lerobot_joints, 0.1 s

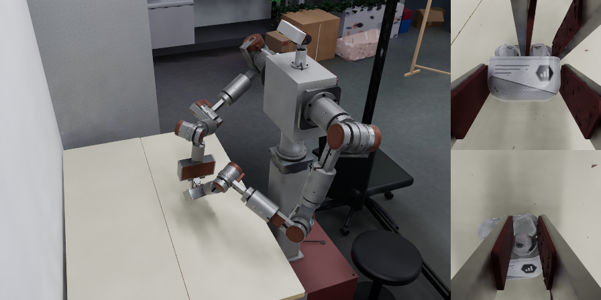R joints 154 -108 -133 -58 24 120 135, 444 -35 78, 6 -19 -98, -100 -4 -5, 18. L joints -105 -91 137 -104 -34 70 27, 452 -1 72, 13 -74 -66, -98 -18 0, 53. Camera 827 1413 1290, -28 -78 -56, -94 34 0
{"right_j1.pos": 153.6, "right_j2.pos": -107.7, "right_j3.pos": -133.3, "right_j4.pos": -58.3, "right_j5.pos": 23.6, "right_j6.pos": 120.3, "right_j7.pos": 134.7, "right_grip.pos": 21, "left_j1.pos": -104.8, "left_j2.pos": -90.6, "left_j3.pos": 137.3, "left_j4.pos": -104.4, "left_j5.pos": -34.0, "left_j6.pos": 70.5, "left_j7.pos": 27.3, "left_grip.pos": 64}

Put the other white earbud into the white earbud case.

{"right_j1.pos": 153.6, "right_j2.pos": -107.8, "right_j3.pos": -133.4, "right_j4.pos": -58.3, "right_j5.pos": 23.5, "right_j6.pos": 120.3, "right_j7.pos": 134.7, "right_grip.pos": 18, "left_j1.pos": -104.7, "left_j2.pos": -90.9, "left_j3.pos": 137.3, "left_j4.pos": -104.5, "left_j5.pos": -34.3, "left_j6.pos": 70.3, "left_j7.pos": 27.3, "left_grip.pos": 15}
